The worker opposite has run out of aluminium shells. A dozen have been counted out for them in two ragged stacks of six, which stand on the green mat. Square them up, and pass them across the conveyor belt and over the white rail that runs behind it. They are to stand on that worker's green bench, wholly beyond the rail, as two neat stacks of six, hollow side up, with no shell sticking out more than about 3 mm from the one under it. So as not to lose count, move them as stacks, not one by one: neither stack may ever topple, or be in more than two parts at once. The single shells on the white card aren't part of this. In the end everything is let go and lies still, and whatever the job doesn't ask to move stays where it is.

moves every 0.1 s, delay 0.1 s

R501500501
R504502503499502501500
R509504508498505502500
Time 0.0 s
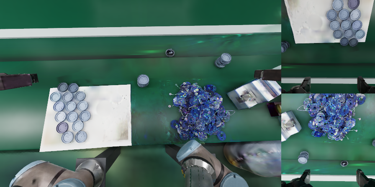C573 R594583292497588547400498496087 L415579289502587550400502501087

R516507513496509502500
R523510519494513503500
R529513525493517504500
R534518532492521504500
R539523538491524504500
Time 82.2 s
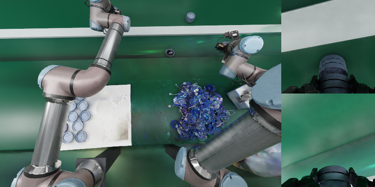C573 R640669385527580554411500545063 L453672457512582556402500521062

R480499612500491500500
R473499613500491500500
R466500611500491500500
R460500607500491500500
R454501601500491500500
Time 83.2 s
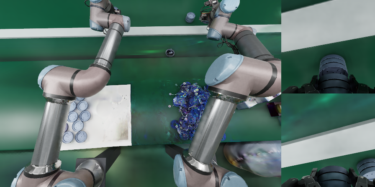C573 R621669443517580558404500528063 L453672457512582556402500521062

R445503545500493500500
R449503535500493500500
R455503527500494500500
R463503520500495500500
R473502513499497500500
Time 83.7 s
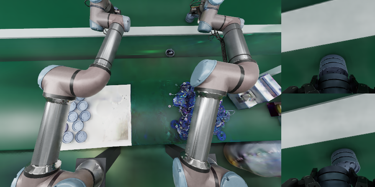C573 R606669457513580559402500521063 L453672457512582556402500521062

R482502508
R489502504
R494501502
R497501501
R498501501
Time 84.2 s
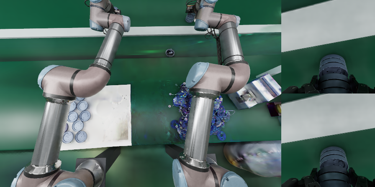C573 R600670460512580559402500519063 L453672457512582556402500521062

hold
hold
hold
hold
hold
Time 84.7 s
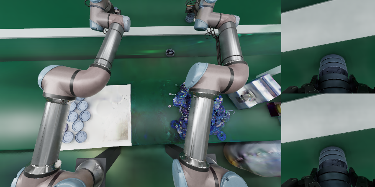C573 R600670460512580559402500519063 L453672457512582556402500521062

hold
R500501499 L500501499
R500502499 L500502499
R500503499 L500503499
R500502499 L500503499
R499500500 L500503499
R499499500 L500503499
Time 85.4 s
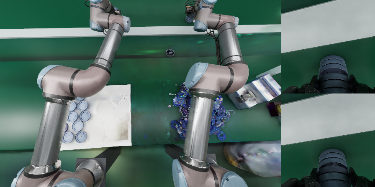C573 R600672459511581558402500519062 L453672456512582556402500521062

R499499500 L500503500
L500503500
R500499500 L500504500
L500504500
R500498501 L500505500
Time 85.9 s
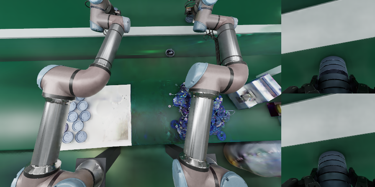C573 R600673459511581558402500519062 L453673456512582556402500521062

L500505500
R500498501 L500504500
R500498501 L500504500
R500498501 L500505500
L500505500
L500503500
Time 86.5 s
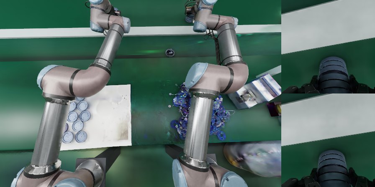C573 R600672460512580559402500519062 L453673456512582556402500521062

hold
hold
hold
hold
R500501499500500500525 L500499500500500500525
R500500499500500500525 L500499500500500500525
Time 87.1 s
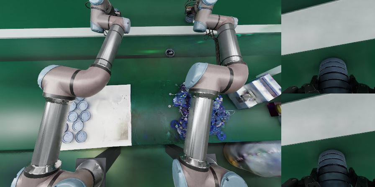C573 R600672460512580559402500519062 L453674456512582556402500521062

R500497497500500500525 L500496497500500500525
R500492495501500500525 L499493495500500500525
R498477486501500500519 L498480486500500500512
R497464478 L496465478
R495454470 L495454471
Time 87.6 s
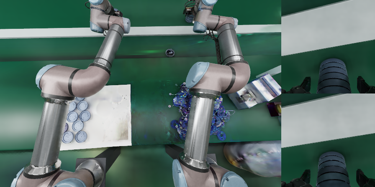C573 R599672458512580558402500519087 L452673455512582555402500521087

R494446464 L494447465
R495456470 L495457471
R497467479 L496469479
R498480487 L498481487
R499488494 L499490493
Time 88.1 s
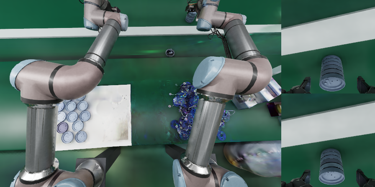C573 R598660449512580559402500519087 L451661447512582555402500521087

R500492497 L500494497
R500494499 L500496499
R501495500 L500497500
R501497501 L500499500
hold
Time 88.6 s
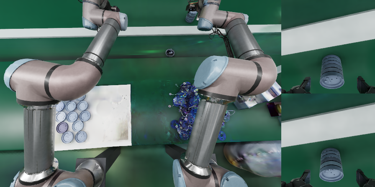C573 R597658448511580559402500519087 L450659446512582556402500521087

hold
hold
hold
R500502500
R500503500
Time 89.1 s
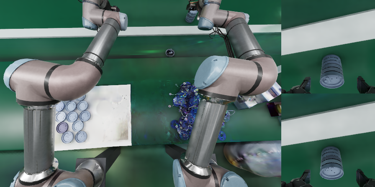C573 R598656449512580559402500519087 L450658446512582556402500521087

R499504499
R500504499
R500503499
R500502499
hold
hold
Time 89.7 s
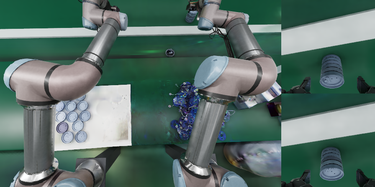C573 R598657448511580559402500519087 L450658446512582556402500521087

hold
hold
hold
hold
hold
